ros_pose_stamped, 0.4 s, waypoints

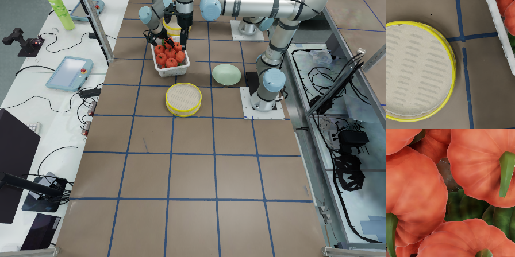R 600 -39 120, -33 -38 -86, 69 -73 6, 72. L 487 247 333, 1 4 -100, -11 -99 -4, 89. Camera 460 1128 1017, -2 -49 -87, -100 -1 3
right_pose: {position: {x: 0.6003, y: -0.0393, z: 0.1198}, orientation: {x: 0.900, y: 0.349, z: -0.229, w: 0.124}}
right_gripper: {position: 0.0720}
left_pose: {position: {x: 0.4870, y: 0.2471, z: 0.3325}, orientation: {x: -0.998, y: 0.054, z: -0.001, w: 0.021}}
left_gripper: {position: 0.0894}

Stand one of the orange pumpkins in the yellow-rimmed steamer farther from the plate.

right_pose: {position: {x: 0.6001, y: -0.0417, z: 0.1498}, orientation: {x: 0.903, y: 0.349, z: -0.219, w: 0.123}}
right_gripper: {position: 0.0453}
left_pose: {position: {x: 0.4875, y: 0.2428, z: 0.3296}, orientation: {x: -0.998, y: 0.054, z: -0.001, w: 0.021}}
